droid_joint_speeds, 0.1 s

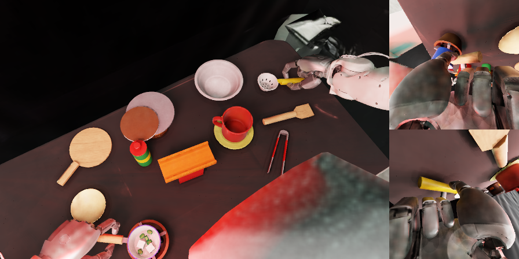R joints 68 -62 -8 53 -73 -11 17, 495 -467 18, 20 39 -90, -91 42 -2, 16, tips -41 -85 195, -38 -108 195, -23 -78 100, -3 -80 92, 15 -86 82. L joints 53 -82 14 104 -114 -5 30, 318 242 98, -15 -35 -92, 83 -55 8, 16, tips -40 88 191, -40 114 194, -19 78 98, 0 79 92, 19 85 82. Camera 203 79 817, 34 -20 -92, -51 -86 0

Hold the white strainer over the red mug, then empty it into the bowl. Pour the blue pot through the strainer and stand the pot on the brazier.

[0.02, -0.03, 0.00, 0.04, -0.01, 0.01, -0.02, 1.00, 0.000, 0.000, 0.000, 0.000, 0.000, 0.000, 0.000, 0.000, 0.000, 0.000, 0.000, 0.000, 0.000, 0.000, 0.000, 0.00, 0.00, 0.00, 0.00, 0.00, 0.00, 0.00, 1.00, 0.000, 0.000, 0.000, 0.000, 0.000, 0.000, 0.000, 0.000, 0.000, 0.000, 0.000, 0.000, 0.000, 0.000, 0.000]
